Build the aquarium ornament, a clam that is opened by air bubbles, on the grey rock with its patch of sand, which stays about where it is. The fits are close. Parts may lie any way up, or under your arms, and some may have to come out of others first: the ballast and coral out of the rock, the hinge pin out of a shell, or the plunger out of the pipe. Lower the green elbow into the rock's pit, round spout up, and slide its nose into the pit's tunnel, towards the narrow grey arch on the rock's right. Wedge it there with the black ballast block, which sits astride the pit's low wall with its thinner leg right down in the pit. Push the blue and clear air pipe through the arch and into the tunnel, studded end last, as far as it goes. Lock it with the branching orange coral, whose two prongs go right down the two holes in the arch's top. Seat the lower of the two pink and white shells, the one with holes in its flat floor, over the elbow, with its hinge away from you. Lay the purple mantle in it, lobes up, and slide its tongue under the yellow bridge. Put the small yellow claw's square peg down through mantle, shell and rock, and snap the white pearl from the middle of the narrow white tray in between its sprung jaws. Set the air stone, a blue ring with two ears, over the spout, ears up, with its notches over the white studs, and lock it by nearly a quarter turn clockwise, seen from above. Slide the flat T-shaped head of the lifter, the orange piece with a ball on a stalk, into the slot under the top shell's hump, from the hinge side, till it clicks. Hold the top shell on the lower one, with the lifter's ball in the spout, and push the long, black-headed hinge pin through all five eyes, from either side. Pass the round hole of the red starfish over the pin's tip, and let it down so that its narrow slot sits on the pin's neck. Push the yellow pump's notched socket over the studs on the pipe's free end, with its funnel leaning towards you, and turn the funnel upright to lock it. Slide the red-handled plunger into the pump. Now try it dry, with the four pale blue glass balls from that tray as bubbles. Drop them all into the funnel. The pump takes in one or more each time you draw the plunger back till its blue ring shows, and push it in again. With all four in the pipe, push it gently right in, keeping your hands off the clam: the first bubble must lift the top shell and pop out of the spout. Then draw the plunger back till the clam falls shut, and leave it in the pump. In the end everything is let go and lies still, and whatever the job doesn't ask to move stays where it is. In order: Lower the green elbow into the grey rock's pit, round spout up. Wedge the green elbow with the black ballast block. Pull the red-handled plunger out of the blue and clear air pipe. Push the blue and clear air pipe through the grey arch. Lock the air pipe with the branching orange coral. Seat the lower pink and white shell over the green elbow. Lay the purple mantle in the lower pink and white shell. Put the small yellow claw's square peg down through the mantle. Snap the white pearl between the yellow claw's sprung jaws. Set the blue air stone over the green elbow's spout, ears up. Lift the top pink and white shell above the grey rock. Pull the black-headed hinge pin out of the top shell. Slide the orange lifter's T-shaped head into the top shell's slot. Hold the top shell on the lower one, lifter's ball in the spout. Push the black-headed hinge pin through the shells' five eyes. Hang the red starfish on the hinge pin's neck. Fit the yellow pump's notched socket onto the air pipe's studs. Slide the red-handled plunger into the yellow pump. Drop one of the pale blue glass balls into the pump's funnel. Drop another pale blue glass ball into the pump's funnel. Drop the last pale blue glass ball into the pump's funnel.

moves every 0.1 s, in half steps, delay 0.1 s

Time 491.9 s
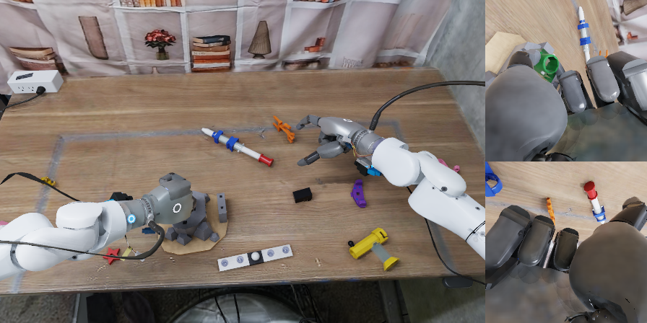C555 R541685390450587503493500400095e618630273 L461691358472560575591492541023e379616258

L504506496
L502506496
L502506496
L502506498
L502506498
L500504498
hold
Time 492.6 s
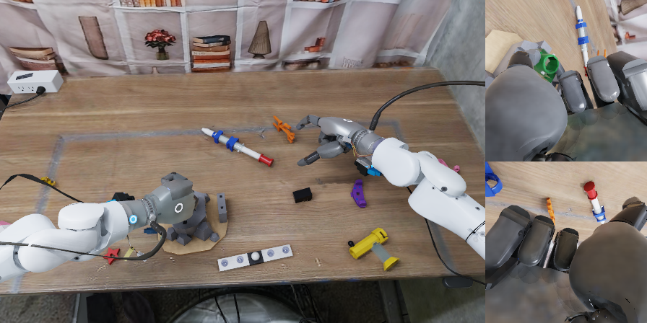C555 R541685390450587503493500400095e618630273 L462691358472561574591491541023e379617258

hold
L498506498
L498510498
L500510498
L502506498
L502504498
L500502498
